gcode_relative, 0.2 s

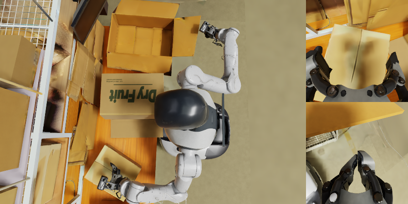R -139 -678 194, 53 -54 -65, -44 -83 34, 0. L 460 344 271, 78 -23 -58, -27 -96 1, 121. Camera 192 98 1485, 1 -17 -99, -100 -5 0

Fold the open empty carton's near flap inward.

T1 G91 G1 X37.6 Y-0.3 Z0.5 A-0.1 B-0.3 C-0.1 S0.0
